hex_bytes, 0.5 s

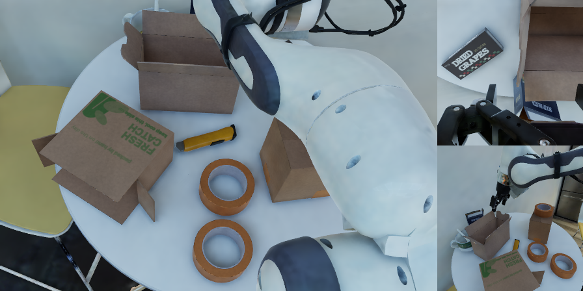R 124 607 647, -1 94 34, -100 1 -4, 87. Camera 824, 10 85 51, 99 -12 0

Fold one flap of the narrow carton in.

8037FF7FE800800800000
